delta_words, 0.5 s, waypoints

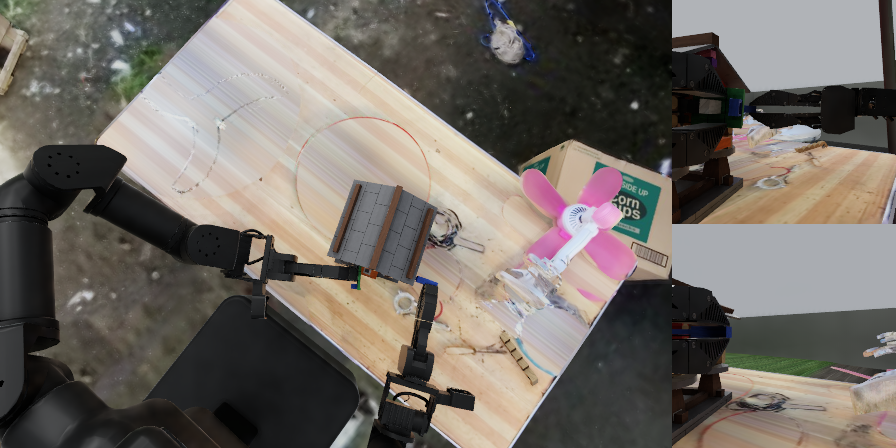R 194 854 11, 24 0 97, 0 100 0, 13. L 32 856 45, 100 0 -10, 0 100 1, 28. Camera 985, 0 98 18, 100 0 0

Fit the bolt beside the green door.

R right 0 tipaway 0 close 13 L right 13 up 1 ccw 2 close 1
